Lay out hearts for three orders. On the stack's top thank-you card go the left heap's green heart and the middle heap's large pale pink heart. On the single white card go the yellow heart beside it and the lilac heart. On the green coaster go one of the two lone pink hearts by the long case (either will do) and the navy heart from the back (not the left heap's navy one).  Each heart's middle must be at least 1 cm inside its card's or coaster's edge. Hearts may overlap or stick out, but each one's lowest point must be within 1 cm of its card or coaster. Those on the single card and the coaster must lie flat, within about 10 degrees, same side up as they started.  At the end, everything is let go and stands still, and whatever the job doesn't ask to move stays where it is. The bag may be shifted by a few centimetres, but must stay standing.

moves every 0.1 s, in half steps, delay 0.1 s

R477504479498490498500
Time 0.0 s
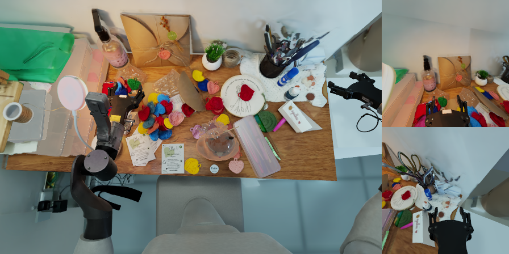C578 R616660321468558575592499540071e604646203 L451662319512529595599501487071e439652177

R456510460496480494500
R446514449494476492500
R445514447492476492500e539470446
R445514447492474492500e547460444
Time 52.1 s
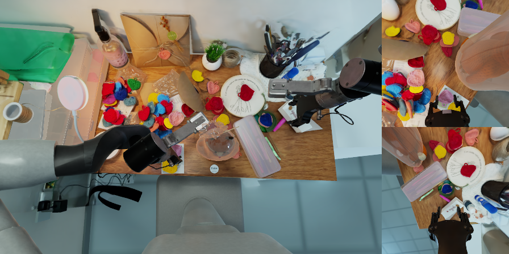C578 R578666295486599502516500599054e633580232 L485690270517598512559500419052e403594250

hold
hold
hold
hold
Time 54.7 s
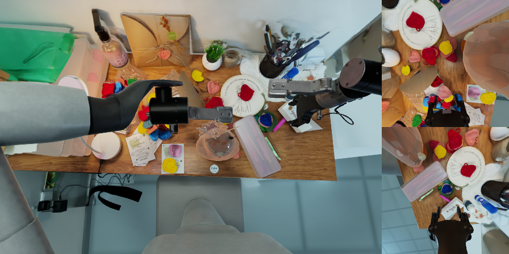C578 R578666295486599502516500599054e633580232 L487680296498598518501518402056e429566266

L496500502
hold
hold
hold
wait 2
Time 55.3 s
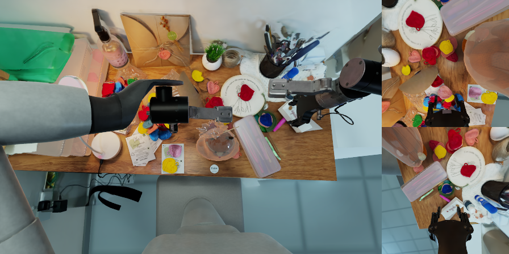C578 R578666295486599502516500599054e633580232 L486680297497598518500518402056e429567266

hold
L500506500
L502512502498500500500
L502514500496500500500
L500516500
L498516500
L498516500
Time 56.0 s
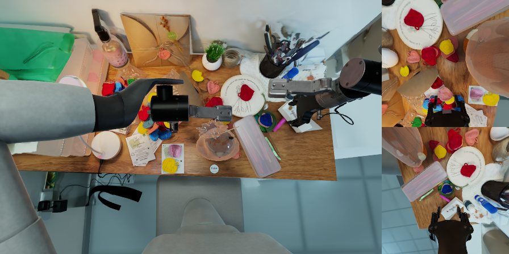C578 R578666295486599502516500599054e633580232 L486683297497599517500517401056e430568266

L500514500
L500514500
L498512500
L498510500
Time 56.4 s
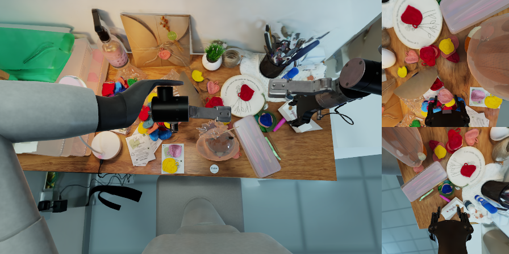C578 R578666295486599502516500599054e633580232 L486685298497599517500517401056e431569267

L500508500
L500508500e494516502
L498506500e494514500
L500504498
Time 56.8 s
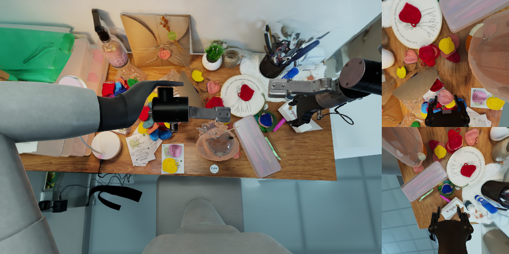C578 R578666295486599502516500599054e633580232 L486686298497599517500517401056e431570267

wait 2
L504500498
L506498498
L506498498500498500494
L504500498500498500494
